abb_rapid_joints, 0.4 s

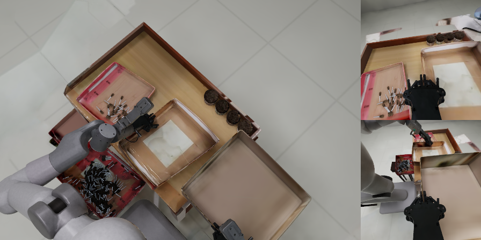R joints 80 87 -88 -129 57 22 49, 277 -105 218, 3 77 -64, 100 -4 0, 3. L joints 25 45 -14 -129 -58 52 20, 407 334 109, 76 -2 -65, -7 -100 -5, 3. Camera 173 -54 1351, 23 23 -95, 71 -70 0
T_ROB_R: MoveAbsJ [80.4,86.6,-87.8,-129.0,56.7,22.1,49.2], vmax, fine, tool0;
T_ROB_R: g_MoveTo 2.9;
T_ROB_L: MoveAbsJ [25.2,44.8,-13.9,-129.3,-58.0,51.6,20.5], vmax, fine, tool0;
T_ROB_L: g_MoveTo 2.6;

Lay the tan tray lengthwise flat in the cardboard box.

T_ROB_R: g_MoveTo 0.0;
T_ROB_L: MoveAbsJ [25.3,46.2,-14.4,-129.3,-59.5,50.9,20.8], vmax, fine, tool0;
T_ROB_L: g_MoveTo 0.0;
